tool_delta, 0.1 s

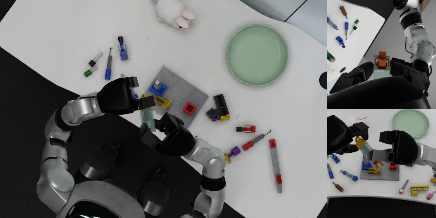R -40 1099 44, -71 38 59, -61 -76 -24, 23, tips -10 59 134, -11 91 131, -47 33 64. L -48 1094 97, 61 79 6, 79 -62 -1, 28, tips 6 63 125, 8 99 131, 44 39 55. Camera 1392, 0 100 7, 100 0 0

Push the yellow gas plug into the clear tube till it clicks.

R502503499499501499477t500501500m500500500 L506499498500501497508t500500500i500500500
